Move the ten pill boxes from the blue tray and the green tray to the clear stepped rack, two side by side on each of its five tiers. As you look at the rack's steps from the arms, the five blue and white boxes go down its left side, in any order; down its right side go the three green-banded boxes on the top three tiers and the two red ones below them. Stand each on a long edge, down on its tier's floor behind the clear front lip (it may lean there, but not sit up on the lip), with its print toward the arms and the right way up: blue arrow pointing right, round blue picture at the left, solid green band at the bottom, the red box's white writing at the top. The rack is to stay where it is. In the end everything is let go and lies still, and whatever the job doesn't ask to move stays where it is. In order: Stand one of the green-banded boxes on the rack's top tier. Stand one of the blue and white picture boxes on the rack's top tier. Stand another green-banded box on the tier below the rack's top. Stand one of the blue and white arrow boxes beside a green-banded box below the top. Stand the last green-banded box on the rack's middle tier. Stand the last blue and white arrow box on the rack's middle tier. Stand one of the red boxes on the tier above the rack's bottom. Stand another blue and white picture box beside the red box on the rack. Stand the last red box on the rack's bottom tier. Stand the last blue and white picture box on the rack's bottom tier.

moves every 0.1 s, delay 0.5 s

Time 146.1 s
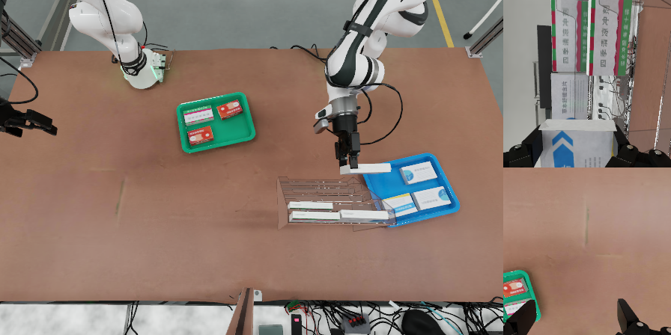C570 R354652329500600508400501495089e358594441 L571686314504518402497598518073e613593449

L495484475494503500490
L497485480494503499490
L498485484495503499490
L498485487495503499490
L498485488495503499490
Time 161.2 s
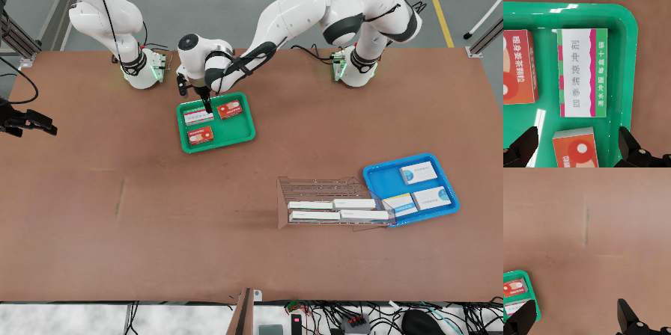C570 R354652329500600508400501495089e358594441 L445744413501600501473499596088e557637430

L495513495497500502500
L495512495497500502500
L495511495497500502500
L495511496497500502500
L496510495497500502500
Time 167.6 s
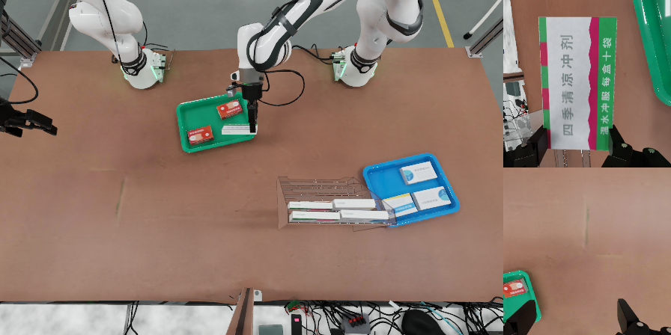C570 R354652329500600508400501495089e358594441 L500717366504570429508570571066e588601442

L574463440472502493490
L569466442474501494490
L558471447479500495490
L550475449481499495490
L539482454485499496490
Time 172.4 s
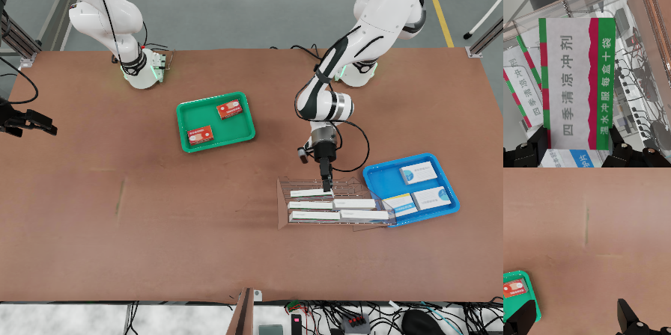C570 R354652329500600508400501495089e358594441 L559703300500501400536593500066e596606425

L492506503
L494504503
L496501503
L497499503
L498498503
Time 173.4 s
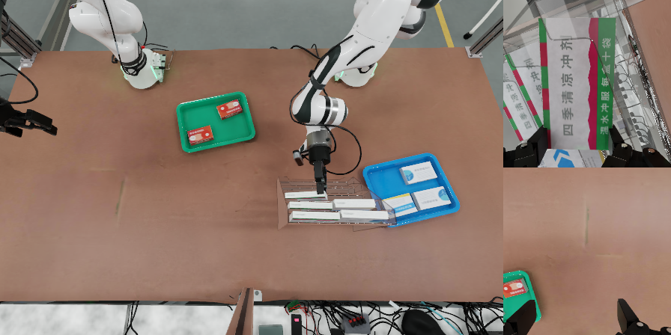C570 R354652329500600508400501495089e358594441 L555708300498501400536593500066e594609422

L499498504
L501499503
L502500502
L504500501
L504500501
L504500501
L504500501500498500515
L503500501500499500515
L502500501500499499515
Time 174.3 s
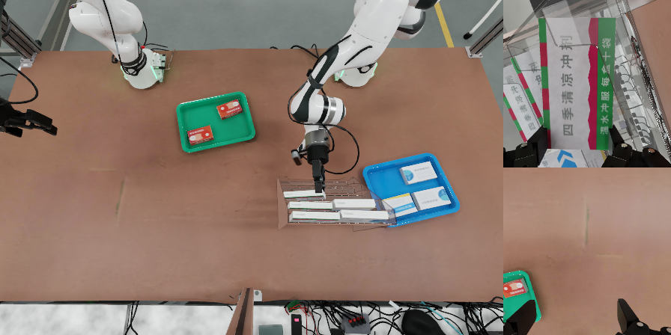C570 R354652329500600508400501495089e358594441 L554708300498499400536593499066e593610422

L501500501500499499511
L502502502
L502502502
L501502502
L501502502
L501502502
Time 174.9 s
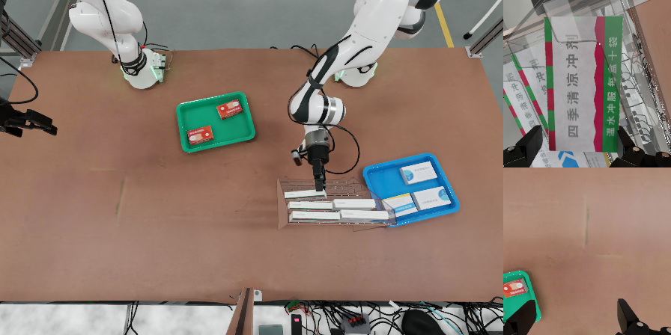C570 R354652329500600508400501495089e358594441 L554707300500498400535594498081e593610422

L501502502
L501502502
L501502502
L501502502
L501502506
L501502510
L501502516
L502502523
L505495533
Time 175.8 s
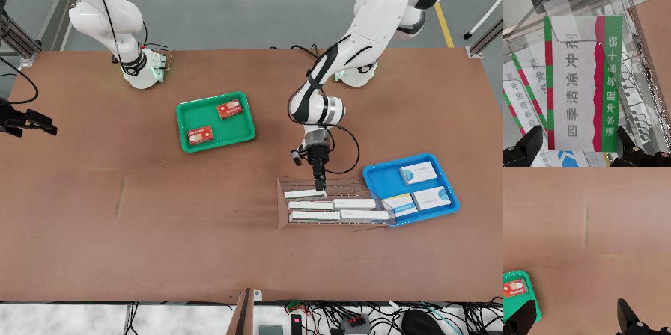C570 R354652329500600508400501495089e358594441 L554707300500498400535594499081e593610422

L509488541503501500500
L524483551513499502500
L538473556521497503500
L553468551531490504500
L565464546537484504500
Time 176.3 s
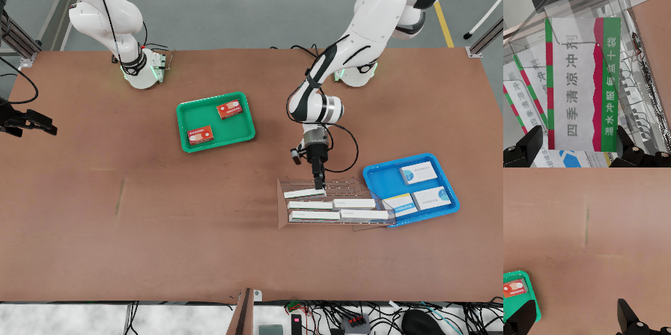C570 R354652329500600508400501495089e358594441 L554707302501497400536593498080e593609423

L565468535536480505500
L560475525532478505500
L552488517529478504500
L545500511527478503500
L542507505527476504500
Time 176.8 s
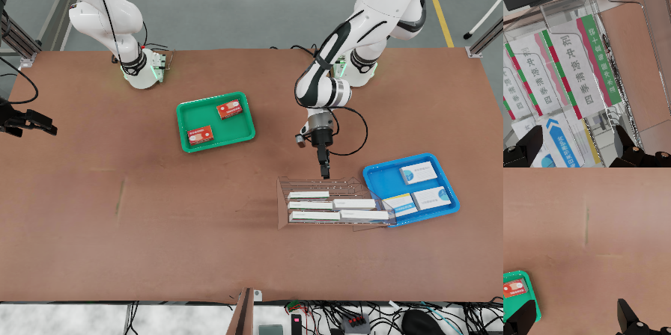C570 R354652329500600508400501495089e358594441 L563709317509522403533591524081e600600435

L542506498527475505500
L550507489528472508500
L556511482529470510500
L565520471527477516500
L571527462524484522500
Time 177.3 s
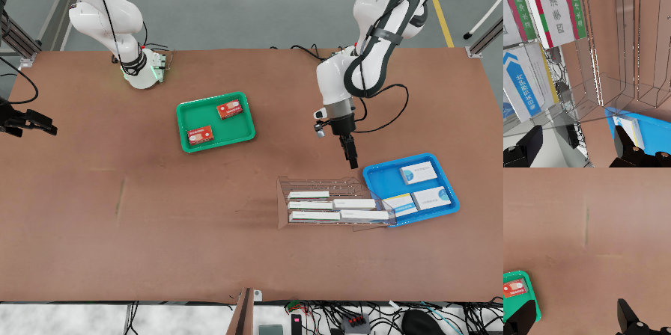C570 R354652329500600508400501495089e358594441 L583704327535562429512572568081e614593450

L570532456517496524500
L566532453511505524500
L557531453506511521500
L548529455504513517500
L541530455505511513500
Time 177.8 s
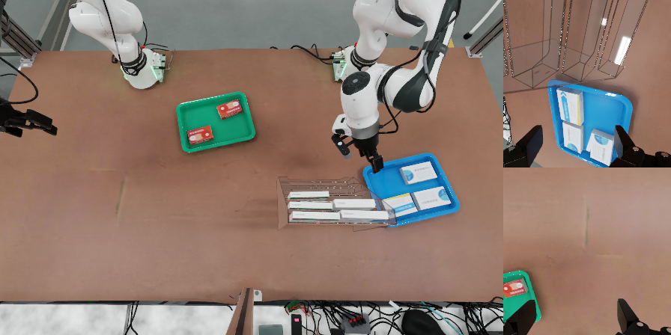C570 R354652329500600508400501495089e358594441 L602709329540588474475537589081e615594444

L536531453506508510500
L530531455507504506500
L526530459507502504500
L521526465506500502500
L517521470505499501500
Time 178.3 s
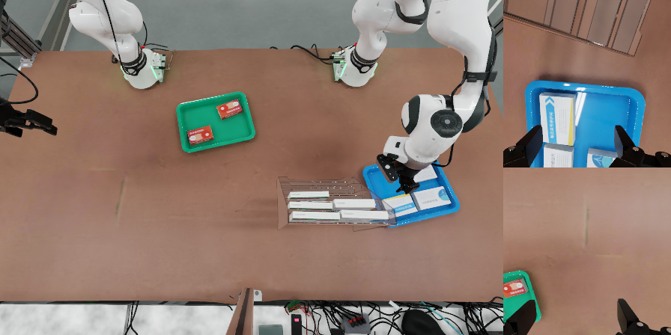C570 R354652329500600508400501495089e358594441 L624722317510599490472512595081e618600429

L514515477503499500500
L512510482
L511504486
L510501490
L510497492
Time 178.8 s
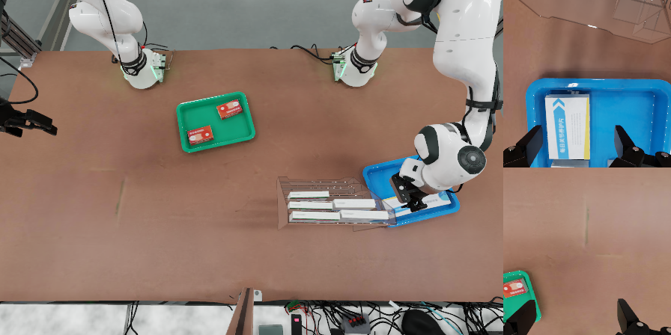C570 R354652329500600508400501495089e358594441 L633735307502600499475501597081e621610413

L510495493
L510494493
L509494493
L508495494
L506497496
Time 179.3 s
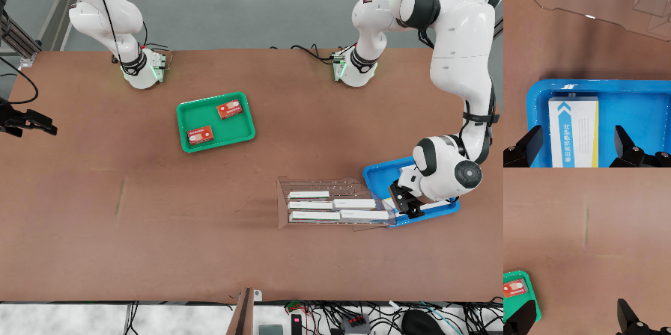C570 R354652329500600508400501495089e358594441 L634740303502600502475499597081e621616407

L503499497
L502499498
L502500498
L502500499
L502500499
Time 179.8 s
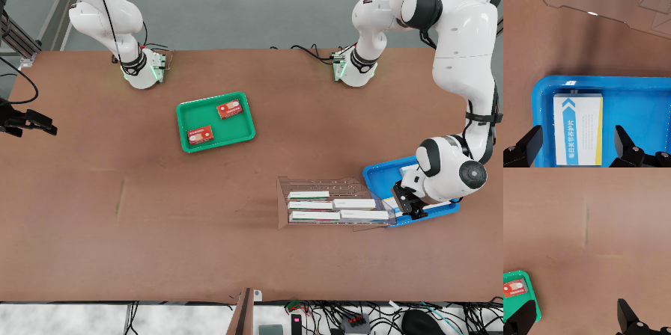C570 R354652329500600508400501495089e358594441 L636739302501600501474500597081e622616407

L502500499
L502500499
L502500499
L502500499
L502500499
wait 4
L498512500500500500509
L497525499500500500509
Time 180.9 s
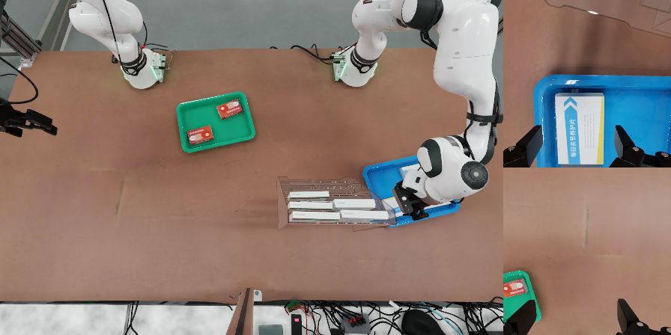C570 R354652329500600508400501495089e358594441 L636739302501600501474499597081e622616406

L496534498500500501509
L496539496
L496537494
L496531494
L497520494497499501500
L497514494497499501500
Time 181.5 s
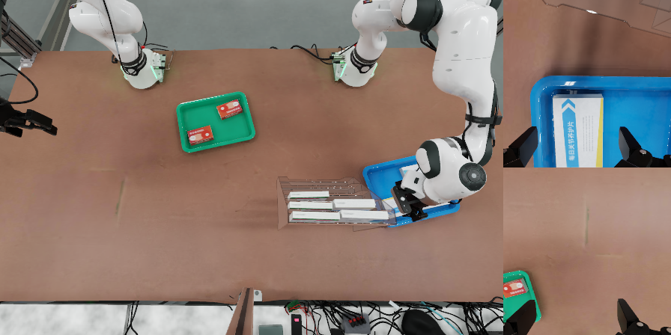C570 R354652329500600508400501495089e358594441 L636742302501600502475498597089e622618405

L497510495497498501500
L497508496498498501500
L497508496
L496509496
L496509495497498501500
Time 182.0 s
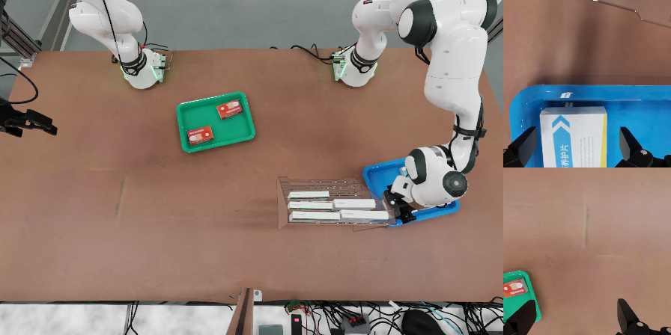C570 R354652329500600508400501495089e358594441 L635755302501600503475498597090e623623400

L496510495497498501500
L497510496498498501500
L497507496
L498504496498498501500
L498502496498498501500
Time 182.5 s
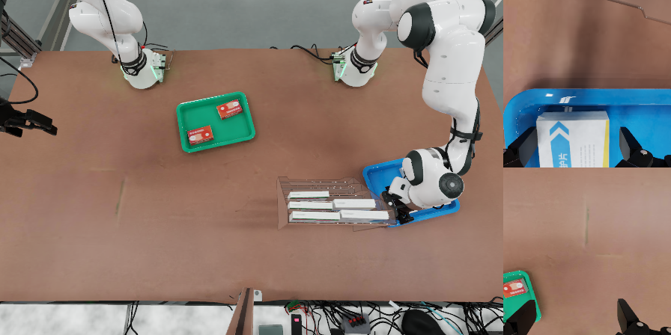C570 R354652329500600508400501495089e358594441 L634758302501600503476498597090e623625399

L498500496498498501500
L498500497498498501500
L498500497498498501500
L498500497498498501500
L498500497498498501500
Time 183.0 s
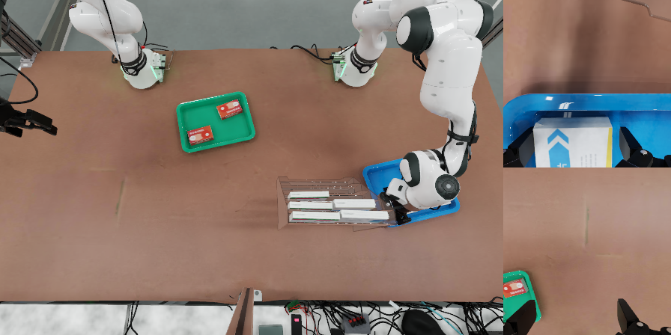C570 R354652329500600508400501495089e358594441 L634761302501600503476498597090e623627398

L498501498498498501500
L498501498
hold
hold
hold
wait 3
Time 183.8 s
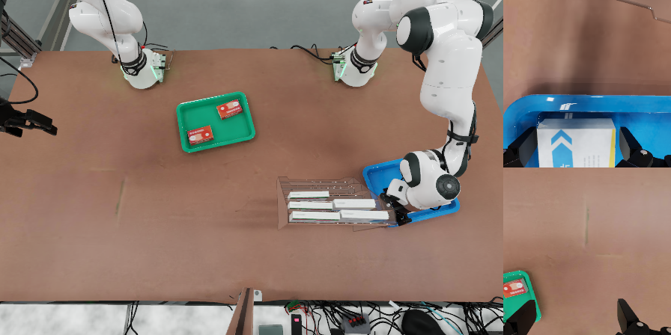C570 R354652329500600508400501495089e358594441 L634760301500600501475499597090e623627398

hold
hold
L500500502
R509506507500497499490 L500499502500500499460
R518512515500494498490 L500499502500500499460
R534523528500488497491 L499499502500500499460
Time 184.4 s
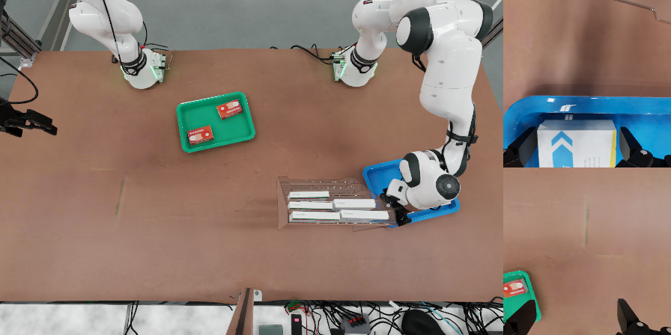C570 R354652329500600508400501495089e358594441 L633761300500600501474499597090e623627398

R547531539499483495500 L499499503500500499460
R559537552498477493500 L500495503500500499460
R565540561496473491500 L500491503500500499460
R567542566495469490500 L500479505
R566543568493468490500 L500467507
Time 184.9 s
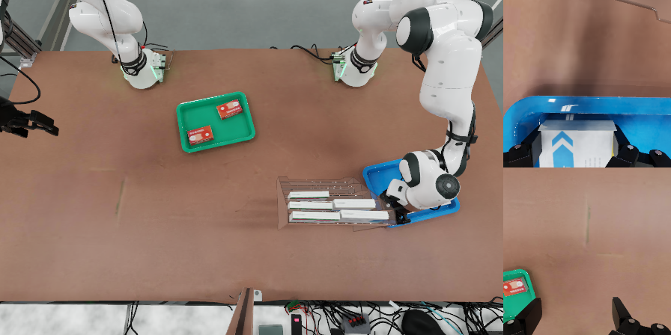C570 R355653330500600509400501492080e358594443 L633761300500600500474500597074e623627398

R564544567492466490500 L500447514497499499490
R563544566491465489500 L499430522495498498490
R561544564491464489500 L496413537492491494490
R560543562491463489500 L494403547489485489490
R560543560492463489500 L490408554489479484490
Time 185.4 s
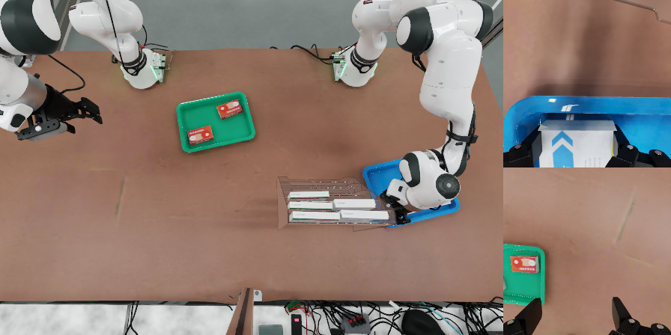C570 R377667345505599509408509463080e359592456 L633760300500600500474500597073e623626399

R560543558492463489500 L485417556490476481490
R561543556493463489500 L480429553490477479490
R560543555494463489500 L479438548490478478490
R560544554495464489500 L472440545484486476490
R560545553496464489500 L466437543479493474490
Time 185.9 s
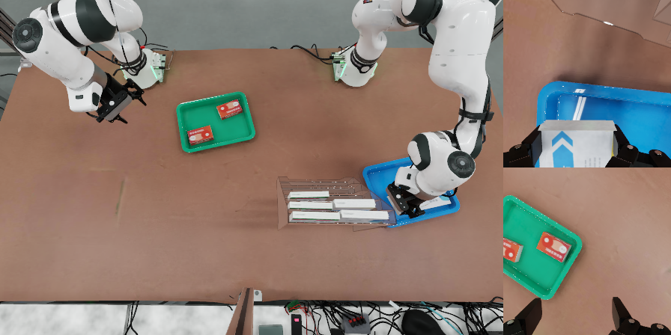C570 R402683367514599506435514425080e357592472 L633737302505599490464511593073e621612411

R561548550496465488500 L458441538472507478490
R563551548497466489500 L453445534467519482490
R559552543497470490500 L457455528466527488490
R556552539497473491500 L460465523468530493490
R549549532497478492500 L465473517471530496490
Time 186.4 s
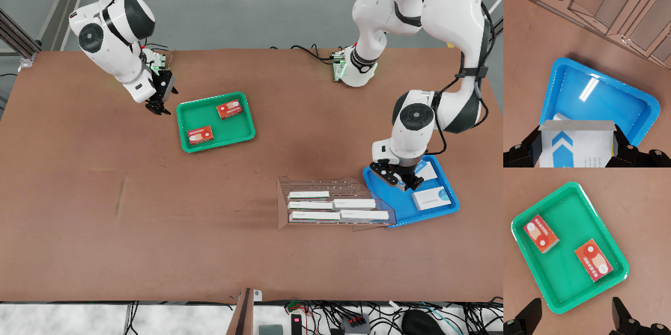C570 R425700387524597509479514403080e354592474 L622713317535591480448537577073e616597435

R543546528497481493500 L468477511472528498490
R535540522497485494500 L467480504471526499490
R531535517497488495500 L464482499470525499490
R525528512497491496500 L457484492468523500490
R521524508498493497500 L451484486466521500490
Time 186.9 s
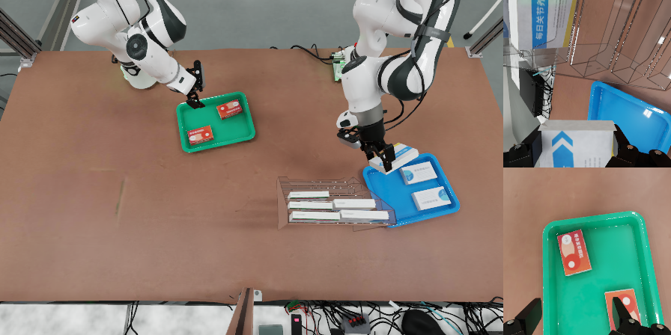C570 R447717405532593516520510403080e359592465 L602698324540566437477574563073e619592453

R516519505498495497500 L446489478466518500490
R512516503499497498500 L442496473468515499490
R509512501 L447503468474511499490
R507509501 L453507464479508499490
R506505501 L462506461486506500490
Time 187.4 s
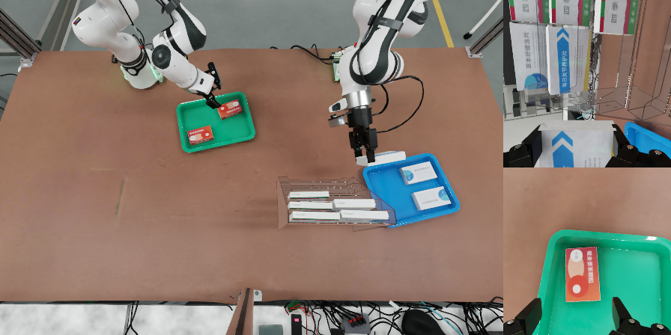C570 R458731413534592519537505407080e371593455 L588695325515538409494593537073e620592457

R506503501 L470502460490504500490
R505502501 L478496465493504500490
R505501501 L483491470494504501490
R505501501 L487488477494504501490
R505501501 L491488482494504501490
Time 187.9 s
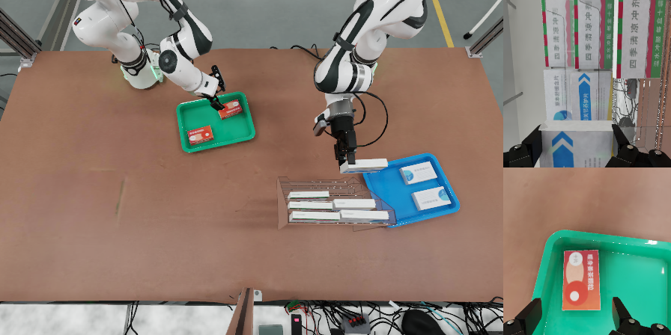C570 R460736414534592519540504409080e376594452 L573696319503507400499600507073e609595444

R505501501 L493488486495504500490
R505501501 L494489488495504500490
R504502501 L494489489495504500490
R503502501 L494489489495504500490
R501502500 L494489489495503501490
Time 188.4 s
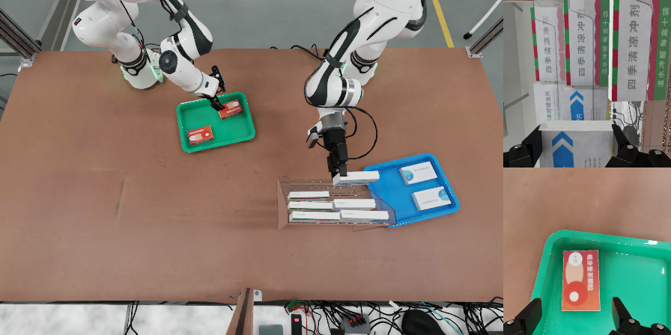C570 R460736414535592519540504409080e376594452 L568699311503504400500600504073e603599434

L494489489495503501490
L494488489495503501490
L494489490495503500490
L494489490495503500490
L494489490495503500490
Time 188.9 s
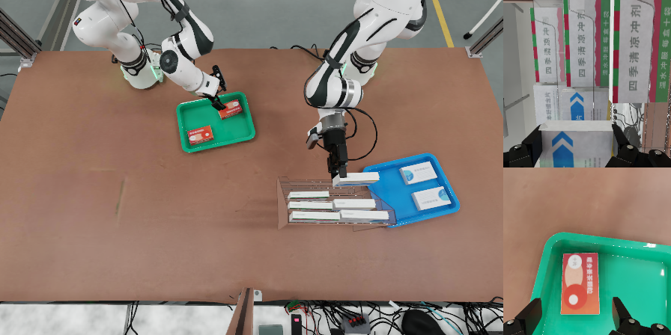C570 R462736414535592519541503409080e376594451 L568699310503504400500600504073e603600434

L494489490495503500490
L494488490495503500490
L495490491496503501490
L497494494498502501490
L498496496
L498497497
L498497497
L498497497
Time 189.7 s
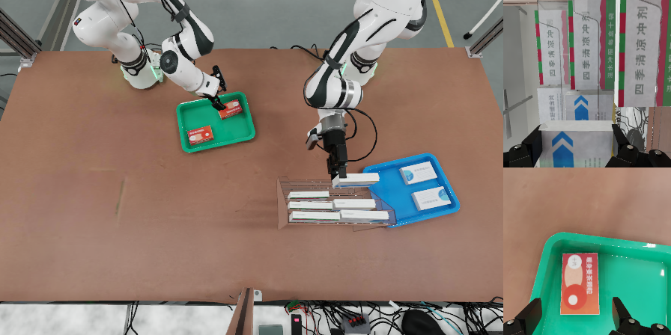C570 R462736414536592519541503409080e377594451 L567698309502501400500600501073e603600433

L499497497
L500498498
hold
hold
hold
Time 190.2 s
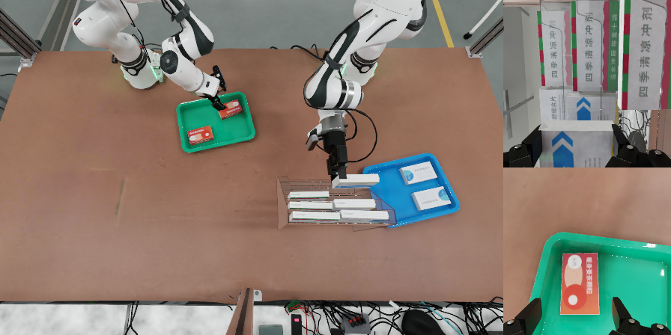C570 R462736414536592519541503409080e377594451 L567697308501501400500600501073e602600433

R501509501 L500501493
R501518503499500499500 L501503486
R502525504 L502504480
R502530505 L502506478
R503529506499500500500 L500508481
R504527505 L499508485
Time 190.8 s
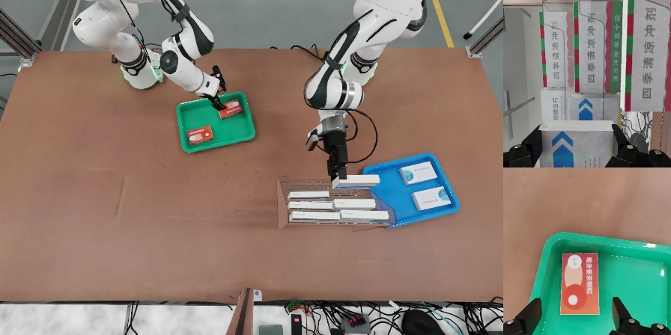C570 R462736414536592519541503409080e377595451 L567696308500500400499600500073e602600433

R505523504 L498514491
R505521503 L498520496
R505518502 L494522499501501501490
R505516502499500500500 L490521500
R504514502 L484516499500501503490
